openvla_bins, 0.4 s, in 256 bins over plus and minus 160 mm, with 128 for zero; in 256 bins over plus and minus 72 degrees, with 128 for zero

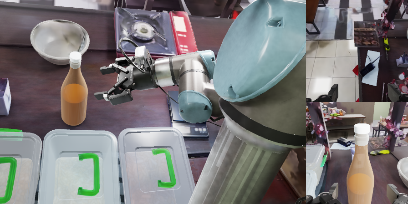R -152 -51 851, -95 14 26, 5 -79 61, 87. L -673 -109 336, -26 14 95, 96 1 27, 88. Camera 860, 22 -58 -79

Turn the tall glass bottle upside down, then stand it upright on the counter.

126 129 130 128 128 128 255 128 128 128 128 128 128 255
